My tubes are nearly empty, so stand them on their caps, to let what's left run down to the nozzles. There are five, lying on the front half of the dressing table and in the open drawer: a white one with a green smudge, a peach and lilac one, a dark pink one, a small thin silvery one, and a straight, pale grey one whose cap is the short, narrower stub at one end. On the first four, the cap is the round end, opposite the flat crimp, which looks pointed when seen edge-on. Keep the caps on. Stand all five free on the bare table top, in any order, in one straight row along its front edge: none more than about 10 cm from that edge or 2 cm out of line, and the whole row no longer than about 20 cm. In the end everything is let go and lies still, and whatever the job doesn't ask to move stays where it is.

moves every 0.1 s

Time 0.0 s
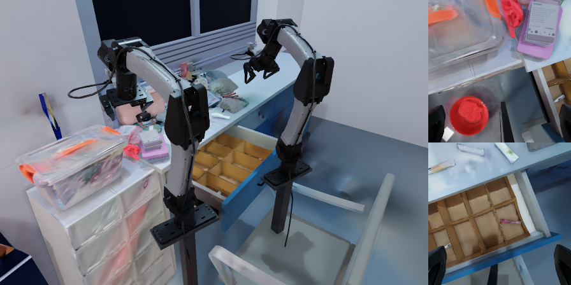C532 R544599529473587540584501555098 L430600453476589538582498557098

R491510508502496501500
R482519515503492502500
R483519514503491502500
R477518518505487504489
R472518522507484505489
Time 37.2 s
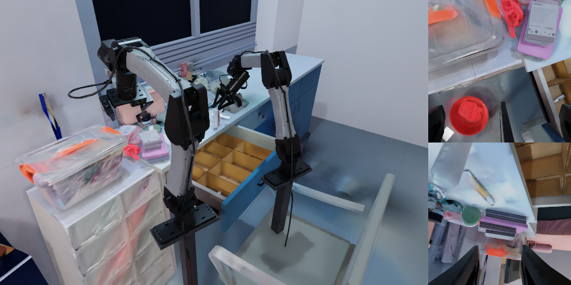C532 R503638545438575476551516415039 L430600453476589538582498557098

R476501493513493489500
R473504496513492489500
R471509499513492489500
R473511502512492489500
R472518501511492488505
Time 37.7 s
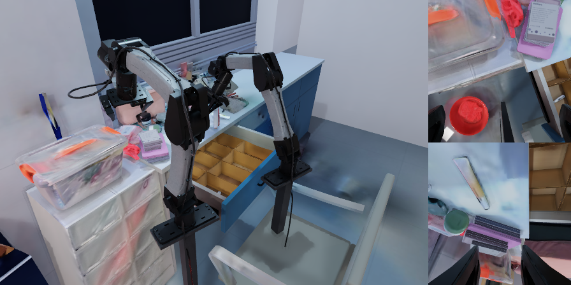C532 R489641540451585479565519426040 L430600453476589538582498557098

R472520501511492487505
R473519501511492488500
R472520501511492488500
R473521501510493488500
R476521502509494488500
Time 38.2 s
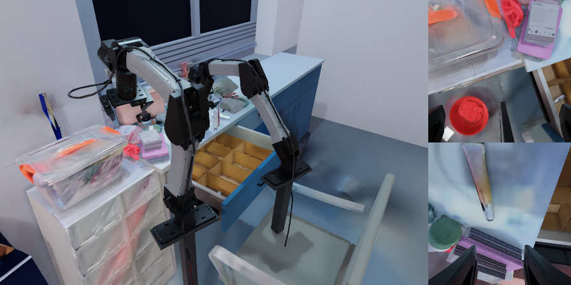C532 R474650539464592485576519438043 L430600453476589538582498557098

R483518502507495490500
R489515502506496491500
R493512504505498492500
R494510505504498493500
R496509503503498494500
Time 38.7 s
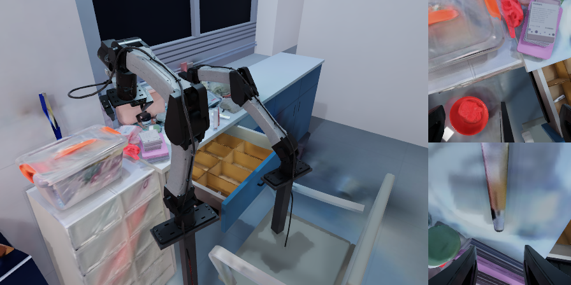C532 R467656539471595488581517444043 L430600453476589538582498557098

R498508501502498495500
R500507500502499495500
R499505501502499495500
R498505502503499496500
R498506501503499496500
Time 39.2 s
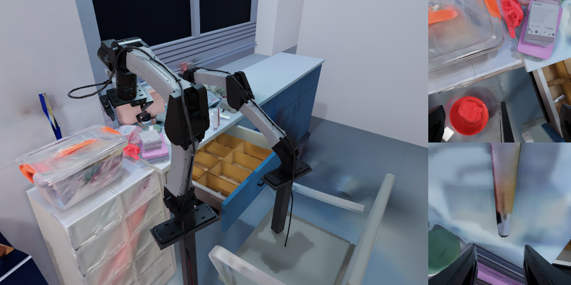C532 R464659539474596490582517445043 L430600453476589538582498557098

R501505501502499496500
R502503502501499496500
R503501503501500497500
R506501501501500497500
R507500500501500497500
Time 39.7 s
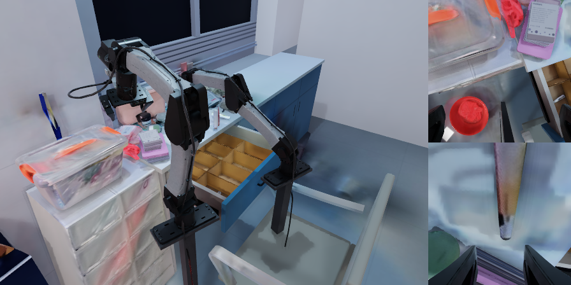C532 R463661539476596490583515446043 L430600453476589538582498557098

R506500501501500497500
R503495502
R502494502
R501496501
R501497501
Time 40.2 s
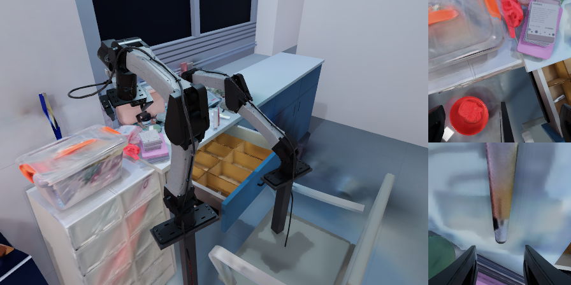C532 R464661539478597491583514446043 L430600453476589538582498557098

R500497501
R500497500
R499497500
R499497501
R499498501
R499497501
R499498500
R499498500
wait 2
R497510499
R495521497499500499500
R494531497
R492534497
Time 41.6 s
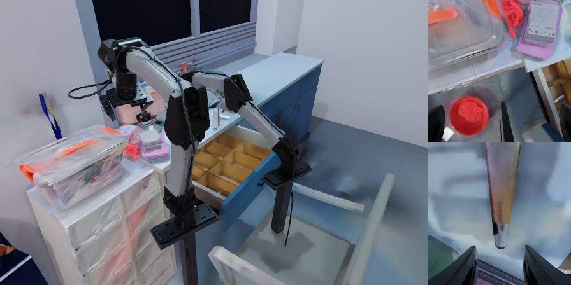C532 R464664539478597490584513447043 L430600453476589538582498557098

R493536497
R494531498
R494526500
R495527499
R498525498
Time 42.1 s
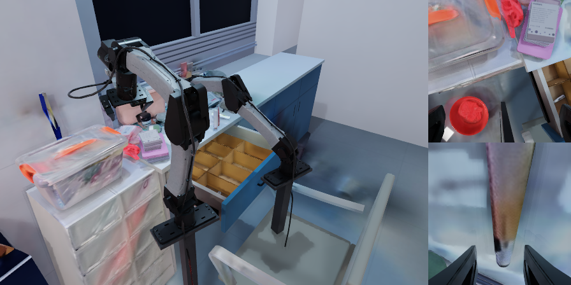C532 R462670539477597491584515448043 L430600453476589538582498557098

R499523497498501498500
R500521497498501497500
R501521497498501497500
R501521496497501497500
R501521496497501497500
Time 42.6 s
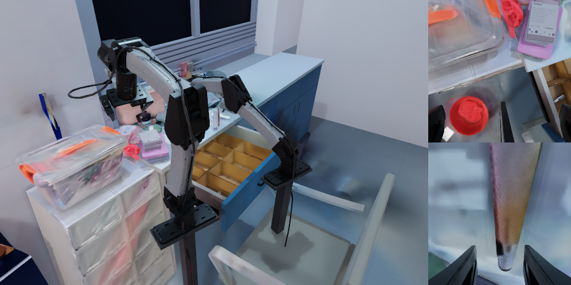C532 R461670539476597492584516448043 L430600453476589538582498557098

R502519496497501497468
R501512497498501498468
R501506499499501499482
R500505499500500499492
R500505499500500499492
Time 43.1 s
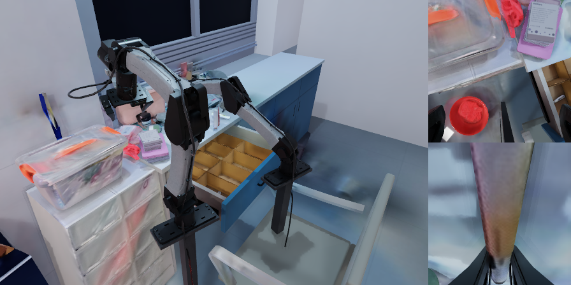C532 R462674538479597490584513447019 L430600453476589538582498557098

R500505499500500499492
R502497499
R503489499
R505475499
R506460500
R506461500
R506467501
R508480499
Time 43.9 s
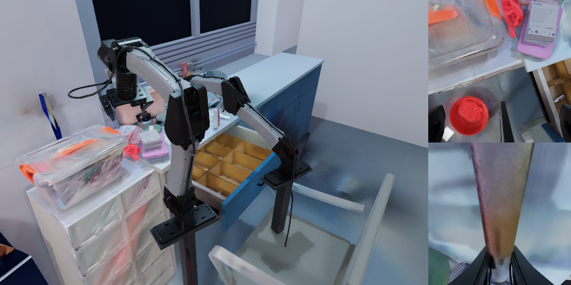C532 R462668538479597490584512446019 L430600453476589538582498557098

R508484499
R505484501
R504483502
R503483502
R501485503
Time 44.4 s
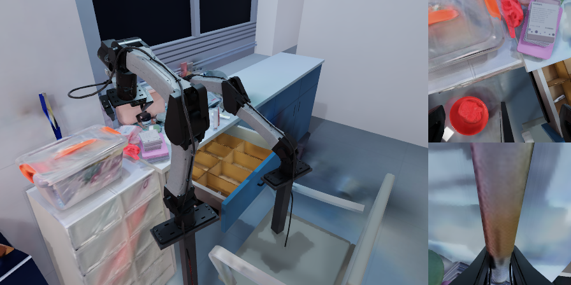C532 R463667537481598488584510446019 L430600453476589538582498557098

R500487502
R499487502502499503490
R498488502502499503490
R498489502501499503490
R499494501
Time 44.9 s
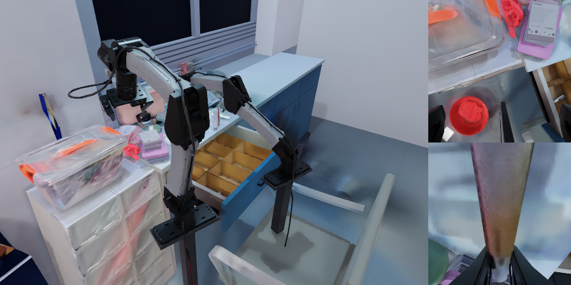C532 R463664537480597490584512447019 L430600453476589538582498557098

hold
hold
hold
hold
hold
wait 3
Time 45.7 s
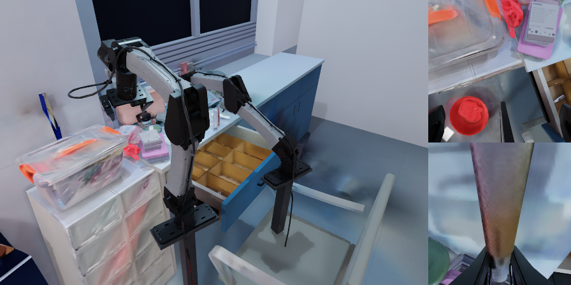C532 R463664538479597490584512447019 L430600453476589538582498557098

hold
hold
hold
R502494501505499499490
R504487503509497498490
R507481505516494497490
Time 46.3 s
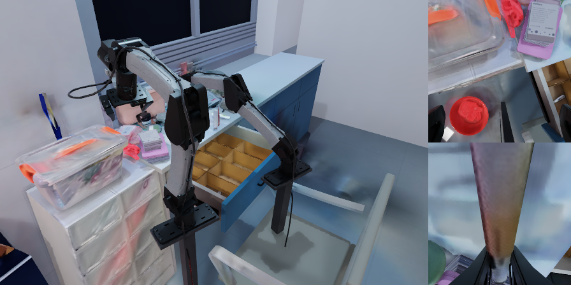C532 R465663537481598491585512448019 L430600453476589538582498557098

R508477510523492497490
R510480511527491496490
R508483513529490496490
R506487517530490495490
R507490520531491495490
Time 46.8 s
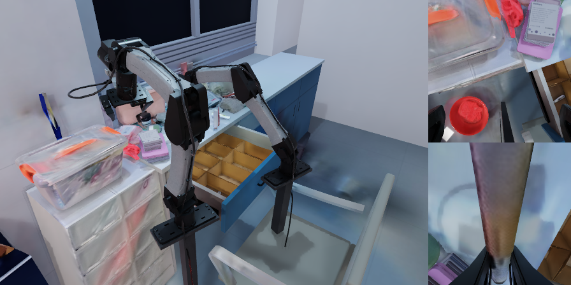C532 R472657538486598515591519463019 L430600453476589538582498557098

R508492521531492494490
R508490521532493494490
R506488522533494494490
R506487522533495494490
R507487522533496493490
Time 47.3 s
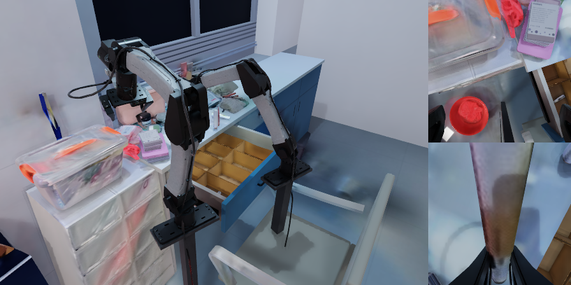C532 R477657541491591541595520477019 L430600453476589538582498557098

R508487522533498492490
R508487522533499492490
R508486521533500492490
R509486520533501492490
R510485520534503492490
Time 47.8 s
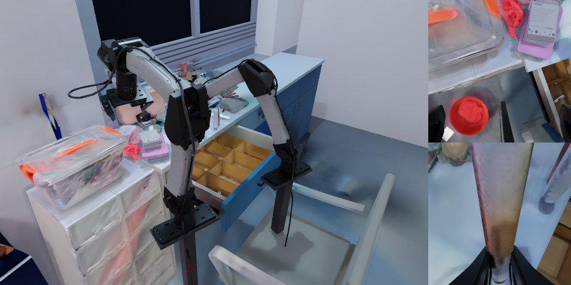C532 R484658545499572569599512488019 L430600453476589538582498557098

R511485520534505491490
R511485519533506491490
R512487518533508491490
R514491517532510491490
R516498515531512490490
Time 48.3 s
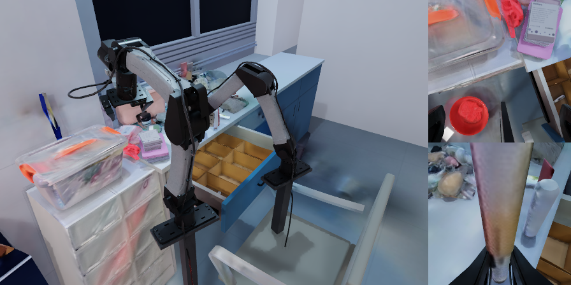C532 R491656550509546589599504487019 L430600453476589538582498557098

R517507513529513489490
R516515510525514489490
R513515507522513491490
R509510505519512494490
R507508502514509497490
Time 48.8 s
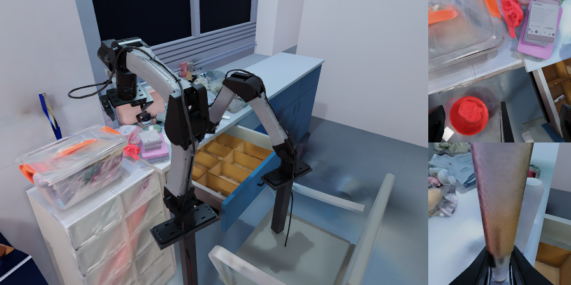C532 R495662554523522595597496477019 L430600453476589538582498557098

R505509500510507499490
R504511498507506499490
R504513497505505499490
R504515497503504498490
R503516497503503498490
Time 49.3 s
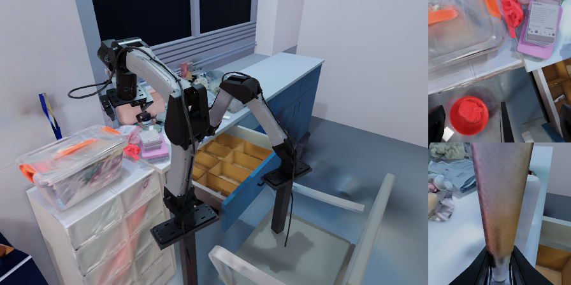C532 R495663555525518595597498475019 L430600453476589538582498557098

R503517497503503499490
R503517497503503498490
R504515497502503498490
R504512497502503498490
R504511496502503498490
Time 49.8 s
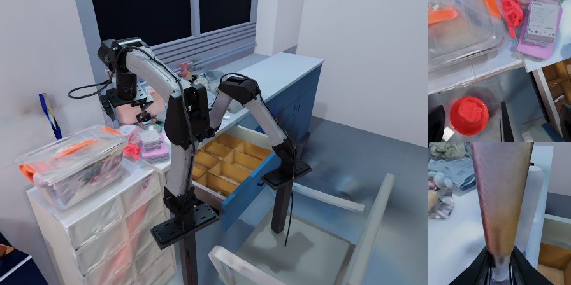C532 R495665555525518595597499475019 L430600453476589538582498557098

R504511496502503498490
R504511497502503498490
R503509497502503498490
R501504498502502499490
R499499498
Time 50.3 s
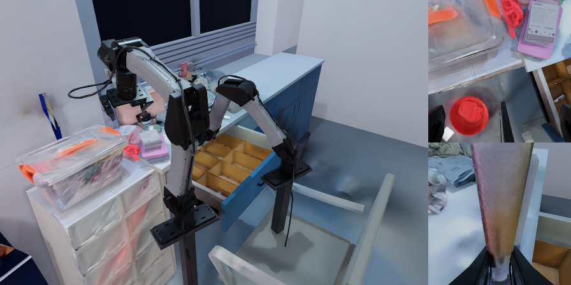C532 R497667554528515595596496472019 L430600453476589538582498557098

R498499499
R498499500
hold
R498499501
R498499501
hold
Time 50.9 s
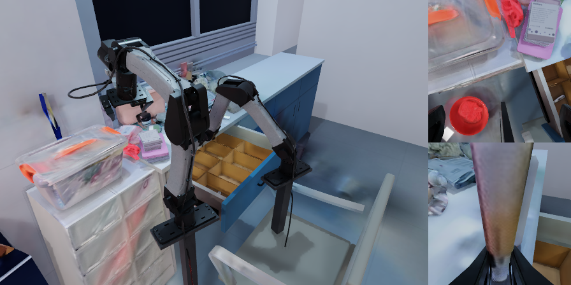C532 R496667554528515595596497472019 L430600453476589538582498557098

hold
hold
hold
R500500500500500500514
R500499500500500500508
R500499500500500500513
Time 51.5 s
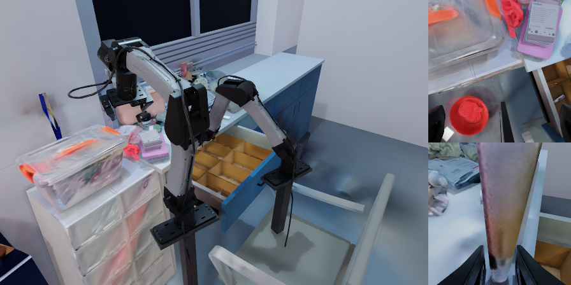C532 R496667554528515595596497472029 L430600453476589538582498557098

R500499500500500500505
R500499500500500500505
hold
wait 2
R497497489
R494494478
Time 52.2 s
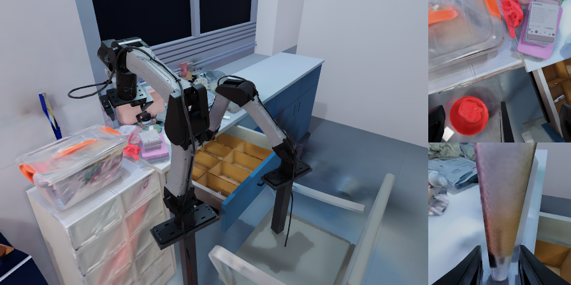C532 R496667553528515595596497472034 L430600453476589538582498557098

R498486468498494498500
R505476465497489497500
R518468474495484497500
R519466485494480498500
R515470495493476498500
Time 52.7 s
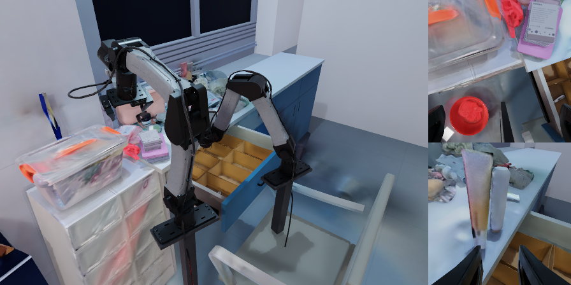C532 R501661540514519597599490487034 L430600453476589538582498557098

R513475501493473497500
R511478507493471497505
R510480510493470497505
R506483512494468497500
R504486512494467497500
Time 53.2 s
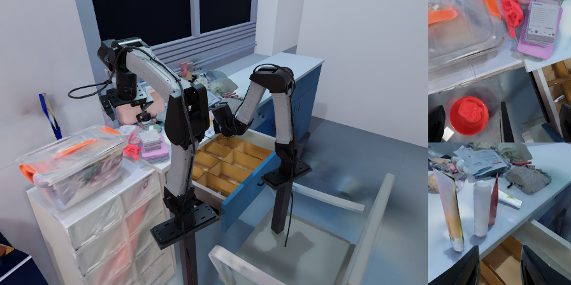C532 R512655544490530595598486515038 L430600453476589538582498557098

R502490511494465496500
R500492510494464495500
R498494509494463495500
R498499507493463494500
R497504506492462493505
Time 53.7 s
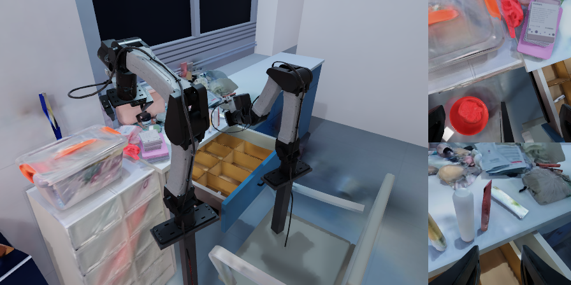C532 R520653553465540585588484544040 L430600453476589538582498557098

R495503507493462494505
R492498509494461495500
R491498509494461496500
R492505507492461495500
R493510506491462495500
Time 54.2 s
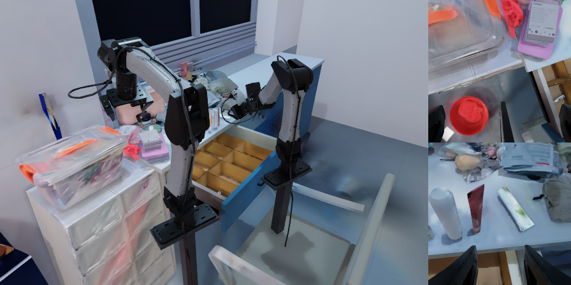C532 R523653564442550565567483572043 L430600453476589538582498557098

R493512506490463495505
R494512506490463496505
R493512509490464497505
R493513510489464497500
R488513512491472499500
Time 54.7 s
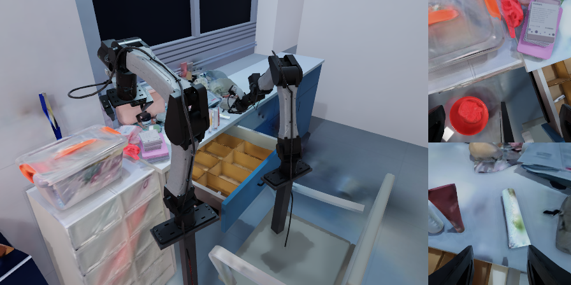C532 R522656578430560538537486592049 L430600453476589538582498557098

R485512511492479501500
R484511507493486503500
R486507505494490504500
R486503504495492505500
R484501502496493505500
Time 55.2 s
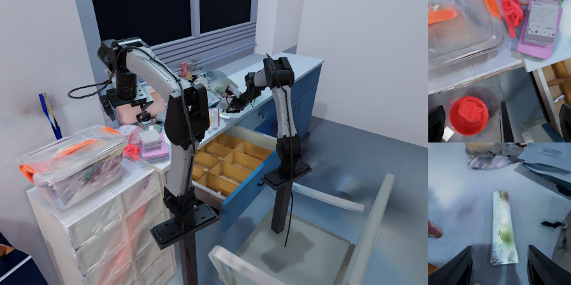C532 R520660586428564528528489595049 L430600453476589538582498557098

R483500502497494505500
R483500500497494505500
R484501498497495505500
R487500498497495505500
R488500498497496505500
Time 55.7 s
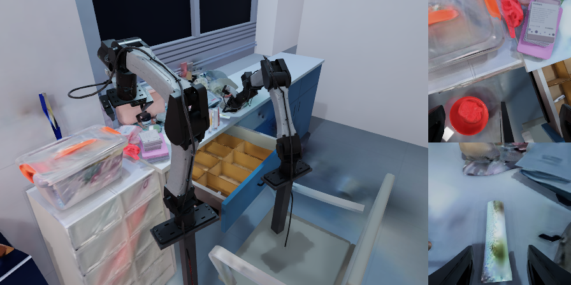C532 R516661590427563527525489596049 L430600453476589538582498557098

R488500499497496505500
R488500499497497505500
R490500497497497505500
R492500495496497505500
R493499495497497504500
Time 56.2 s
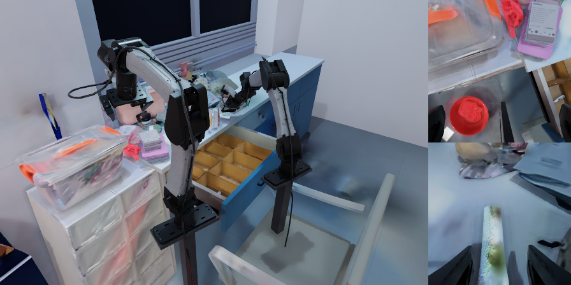C532 R514662591427563526525489596049 L430600453476589538582498557098

R494498495497496504500
R494498494497496504500
R494499494497496504500
R495500493497496504500
R496500494498497504500
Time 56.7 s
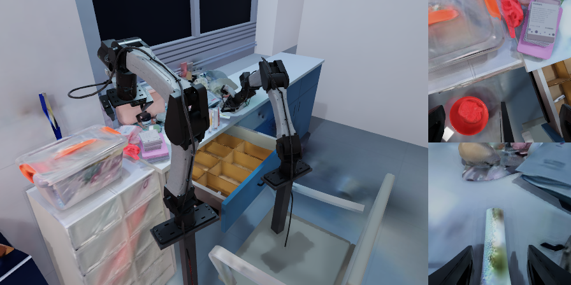C532 R513662591425562524524492597049 L430600453476589538582498557098

R497498496499498503500
R498498499
hold
hold
hold
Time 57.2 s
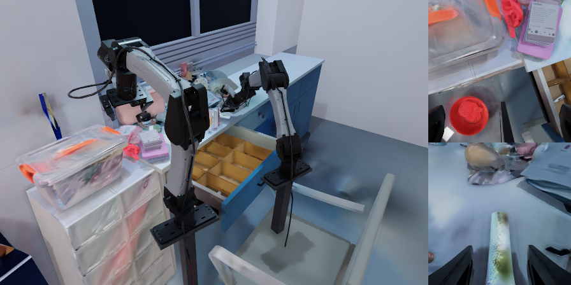C532 R512661590423561522523494597049 L430600453476589538582498557098

hold
R496510502
R492521503
R488529504
R487534504
R490528504
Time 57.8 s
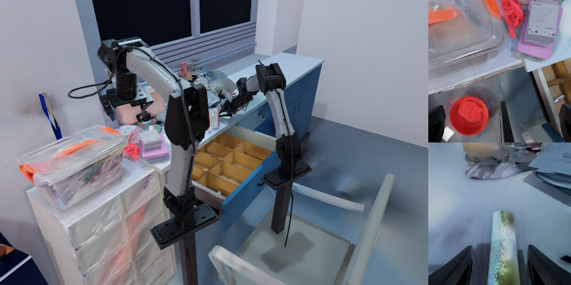C532 R508670590423560520521494598049 L430600453476589538582498557098

R494519505
R496513507502502499500
R497512507502502499500
R498510506502502498500
R499506505501502498500
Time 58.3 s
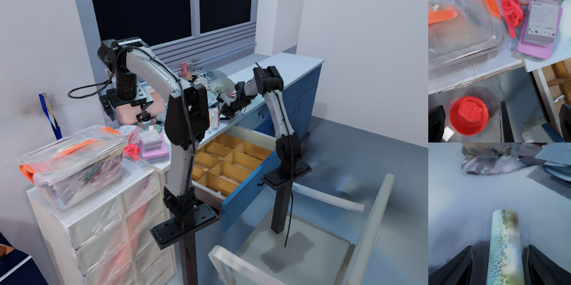C532 R506674591422559520521494598049 L430600453476589538582498557098

R501506504501502498500
R501506504501502498500
R502506503500502497500
R502506503500502497500
R502506503500502497469
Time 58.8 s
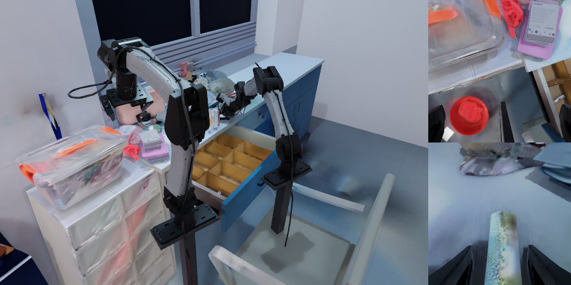C532 R506673591422559521521493598049 L430600453476589538582498557098

R502506502500502498469
R502506501500502498483
R502505500499501498491
R502505500499501498491
R502505499499501499491
R505498497
R508491496
R513478494
R518465491
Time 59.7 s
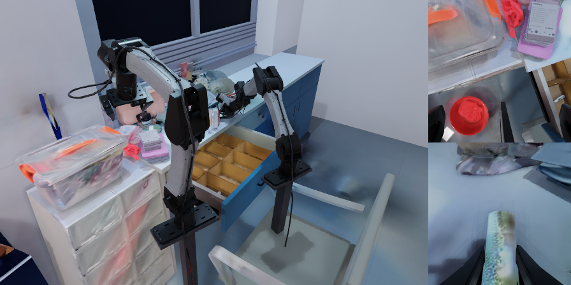C532 R506674592423560522522493597027 L430600453476589538582498557098

R515465491
R512466494
R506467499504499502490
R502467500505498503490
R501466500505498504490
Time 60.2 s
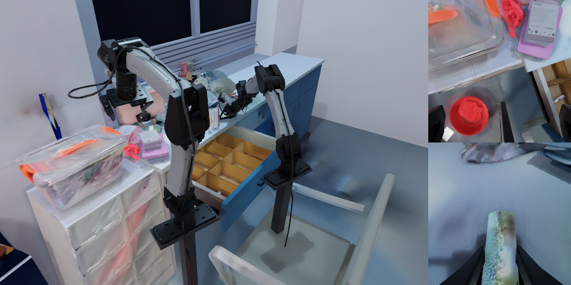C532 R510673589426565520523497597027 L430600453476589538582498557098

R500467502505498504490
R500473502505498504490
R498483501503498504490
R497494499501498503490
R497501498
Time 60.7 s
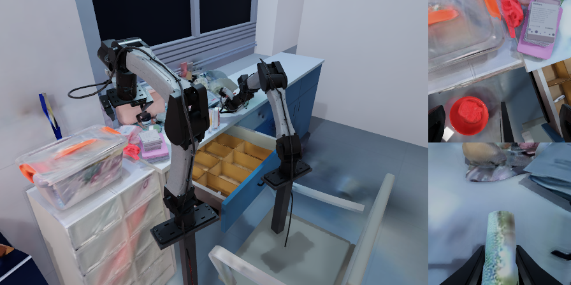C532 R510665590424561522522492597027 L430600453476589538582498557098

R498502499
R499503500
R499503500
R499503500
R500503500
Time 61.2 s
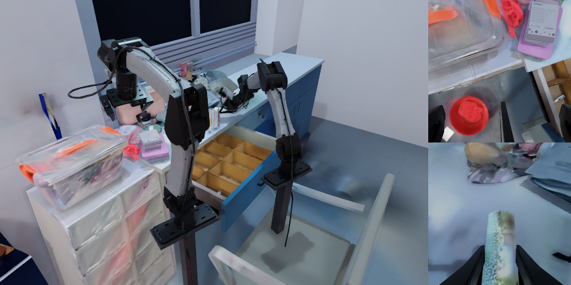C532 R510664590423561522522493597027 L430600453476589538582498557098

R500503501
R500503501
R500503500
R500503500
R507492498501498495490
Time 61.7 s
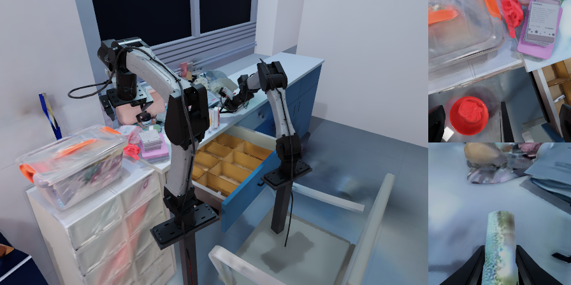C532 R510664590423560522521492597027 L430600453476589538582498557098

R514482497502496491490
R522471494504493484490
R529460494508492479490
R532457488509491476490
R532459482509490474490
